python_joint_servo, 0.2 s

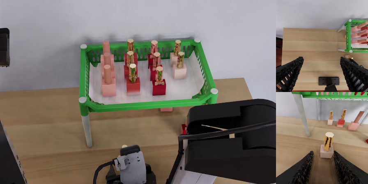R joints 78 111 29 43 60 35, 217 59 24, 93 18 -31, 20 -98 2, 52. L joints 22 81 101 -84 11 18, 283 311 300, 47 -2 -88, 1 -100 2, 94. Camera -250 64 742, 70 -6 -71, -8 -100 0
right.servo_j([1.355, 1.943, 0.506, 0.750, 1.043, 0.605])
right.gripper.move(0.052)
left.servo_j([0.381, 1.406, 1.766, -1.466, 0.199, 0.320])
left.gripper.move(0.094)

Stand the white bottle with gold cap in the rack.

right.servo_j([1.302, 1.789, 0.599, 0.264, 0.876, 0.788])
right.gripper.move(0.053)
